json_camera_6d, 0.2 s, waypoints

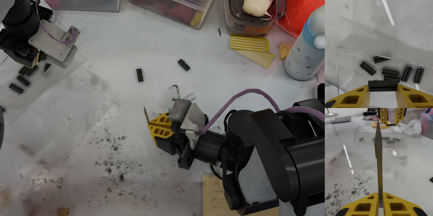R -14 35 861, -90 -31 30, 41 -82 39, 4. L -243 -109 896, 1 39 92, -40 85 -36, 27. Camera 866, 4 -39 -92
{"right": {"position": [-0.014, 0.035, 0.861], "rotation": [-0.120, -0.475, -0.872, 0.415, -0.822, 0.391], "gripper": 0.004}, "left": {"position": [-0.243, -0.109, 0.896], "rotation": [0.918, 0.361, -0.166, -0.398, 0.846, -0.355], "gripper": 0.027}}

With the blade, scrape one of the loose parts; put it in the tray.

{"right": {"position": [-0.014, 0.036, 0.860], "rotation": [-0.123, -0.476, -0.871, 0.418, -0.821, 0.390], "gripper": 0.000}, "left": {"position": [-0.258, -0.104, 0.899], "rotation": [0.921, 0.370, -0.124, -0.388, 0.837, -0.386], "gripper": 0.000}}
